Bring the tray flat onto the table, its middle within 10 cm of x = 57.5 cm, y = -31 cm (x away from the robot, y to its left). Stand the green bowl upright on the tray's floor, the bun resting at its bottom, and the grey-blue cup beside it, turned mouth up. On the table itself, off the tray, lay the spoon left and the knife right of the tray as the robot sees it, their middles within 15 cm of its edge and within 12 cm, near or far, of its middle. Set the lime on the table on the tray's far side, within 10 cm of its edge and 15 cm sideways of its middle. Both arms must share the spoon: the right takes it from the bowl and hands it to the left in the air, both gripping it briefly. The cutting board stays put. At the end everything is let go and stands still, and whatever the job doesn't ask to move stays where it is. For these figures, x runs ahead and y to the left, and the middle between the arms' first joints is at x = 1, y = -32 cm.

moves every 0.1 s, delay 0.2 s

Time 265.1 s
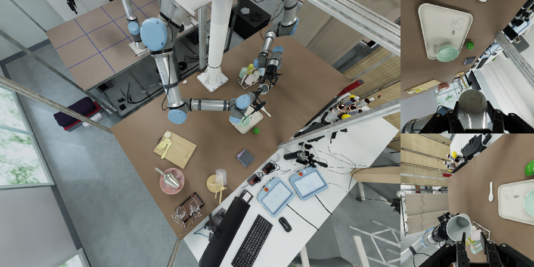C573 R610714400560556557453582468035 L627722414469534411581460457064

R523523523
R517517517
R512512513
R508507509500500501465
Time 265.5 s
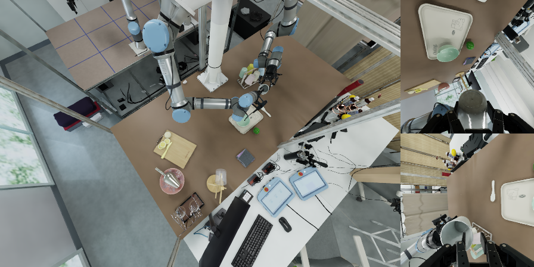C573 R616720405560556557453582468035 L627722414469534411581460457064

R505504506500500501465
R503503504500500500465
R501502503
R501501502500500500473
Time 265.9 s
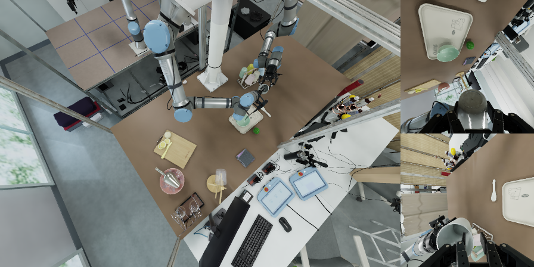C573 R618722408560557557453582468031 L627722414469534411581460457064

R500501501500500500487
R500501501500500500491
R499501501500500500491
R499501500500500500491 L500499500500500500525
